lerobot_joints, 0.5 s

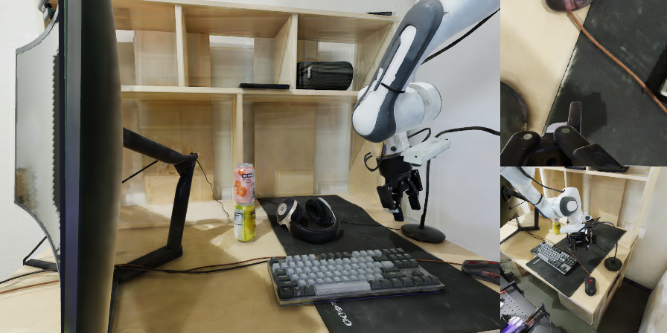R joints 12 22 -19 -120 -15 134 -15, 550 -120 129, -13 -30 -94, -33 91 -25, 73. Camera 11 383 351, 98 -15 -16, -15 -99 0
{"j1.pos": 11.7, "j2.pos": 21.8, "j3.pos": -18.5, "j4.pos": -119.5, "j5.pos": -14.7, "j6.pos": 134.2, "j7.pos": -14.8, "grip.pos": 82}

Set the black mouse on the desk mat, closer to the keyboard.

{"j1.pos": 6.7, "j2.pos": 39.2, "j3.pos": -18.4, "j4.pos": -103.4, "j5.pos": -19.6, "j6.pos": 111.3, "j7.pos": -33.3, "grip.pos": 100}
